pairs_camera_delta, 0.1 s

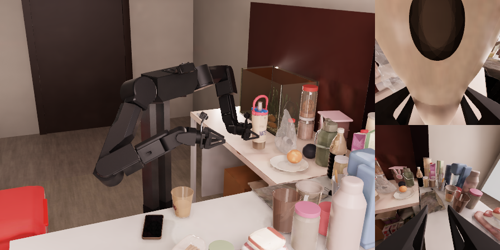R 140 58 1591, 99 10 7, 4 30 -95, 40. L 403 51 2169, 83 22 -52, -56 30 -77, 75. Base. Camera 896, 0 -94 -34

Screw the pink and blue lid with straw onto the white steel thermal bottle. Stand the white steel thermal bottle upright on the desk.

R: position x=+0 y=+1 z=+0 rotation rx=+0.3 ry=+0.2 rz=+0.0 grip=+1 | L: position x=+4 y=+4 z=+9 rotation rx=-0.4 ry=-1.0 rz=-0.7 grip=-11 | base forward=+0 left=+0 turn_left=+0.0
